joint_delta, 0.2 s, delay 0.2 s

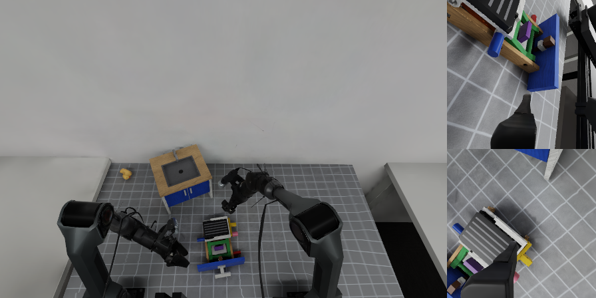R joints 28 111 -71 19 39 -34, 348 -64 116, 12 32 -94, 74 -66 -13, 99. L joints -4 113 -25 -70 57 113, 142 110 81, -29 -77 -56, -70 -23 68, 61. Camera -78 -27 965, 63 1 -78, 1 -100 0

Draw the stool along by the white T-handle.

R435505494541441326501 L420465455550495463513
